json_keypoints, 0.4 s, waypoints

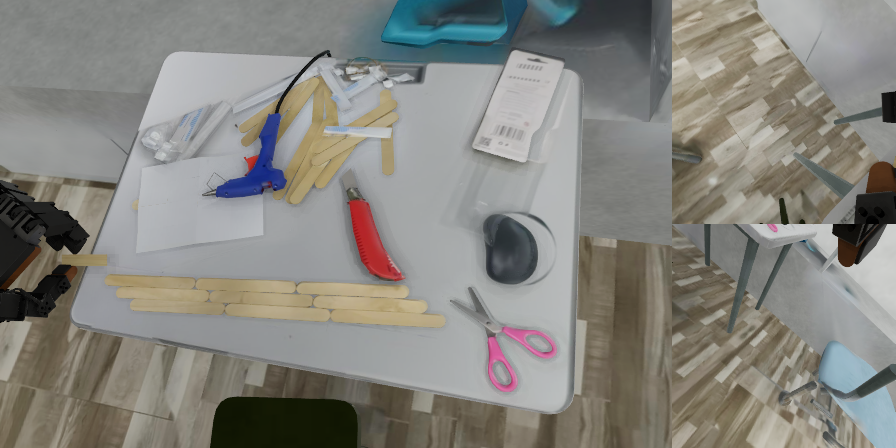R 335 -560 118, 79 -1 -61, 3 100 1, 150, tips -94 -46 167, -184 -207 116, -161 -231 111, -38 -91 42, -19 -109 35. L 603 379 19, 15 -7 -99, 98 11 15, 16, tips -95 80 142, -90 104 138, -57 109 138, -37 91 42, -18 109 35. Camera 435 -242 727, 34 28 -90, 21 -95 -22
{"right": {"points": [239.4, -558.5, 191.1, 332.5, -645.3, 117.3, 336.8, -475.3, 118.9], "thumb": [-94.0, -46.0, 167.0], "index": [-183.7, -206.6, 115.8], "middle": [-160.5, -230.9, 111.0], "ring": [-37.6, -90.5, 41.8], "little": [-19.2, -109.2, 34.6]}, "left": {"points": [584.9, 388.0, 136.9, 621.3, 381.4, 21.3, 585.4, 377.6, 16.0], "thumb": [-94.7, 80.4, 142.4], "index": [-90.1, 104.3, 138.5], "middle": [-56.9, 109.2, 137.5], "ring": [-37.0, 90.6, 42.3], "little": [-18.5, 109.1, 35.1]}}

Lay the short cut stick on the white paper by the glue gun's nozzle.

{"right": {"thumb": [-94.0, -45.6, 167.1], "index": [-183.5, -206.5, 116.0], "middle": [-160.0, -230.5, 111.7], "ring": [-37.7, -90.6, 41.6], "little": [-19.4, -109.3, 34.3]}, "left": {"points": [640.8, 298.6, 151.5, 674.5, 303.0, 35.1, 639.8, 299.5, 30.3], "thumb": [-94.5, 80.3, 142.5], "ring": [-37.3, 90.7, 41.9], "little": [-18.3, 109.0, 35.5]}}
